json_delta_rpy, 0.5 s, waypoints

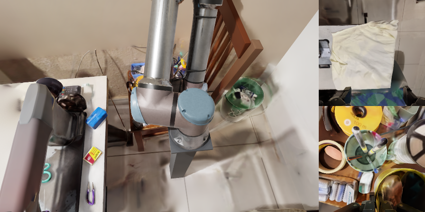R 50 -561 -180, -6 -2 -100, -92 -38 7, 7. L 376 337 413, 46 1 -89, 2 100 3, 87. Camera 142 14 765, -4 -49 -87, -99 10 -1

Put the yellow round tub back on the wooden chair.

{"right": {"position": {"x": -5.2, "y": -4.0, "z": -37.4}, "rotation": {"roll": -0.1, "pitch": 0.0, "yaw": -0.1}, "grip": 0.00}}
